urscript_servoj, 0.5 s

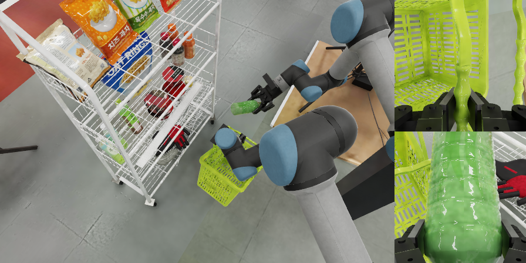R joints -216 -21 105 -171 -39 -87, 625 -299 513, 43 64 -63, 79 -61 -8, 58. L joints -211 -25 95 -169 -113 -23, 580 -57 511, -8 -41 -91, -16 -89 42, 8. Camera 437 509 1620, 27 -43 -86, -85 -53 0
servoj([-3.7665, -0.3738, 1.8249, -2.9911, -0.6870, -1.5113]) # right
rq_move(82) # right
servoj([-3.6891, -0.4368, 1.6538, -2.9503, -1.9776, -0.3960]) # left
rq_move(231) # left

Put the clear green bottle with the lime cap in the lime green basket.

servoj([-3.8904, -0.0655, 1.4354, -2.1295, -0.7333, -2.5151]) # right
rq_move(202) # right
rq_move(255) # left
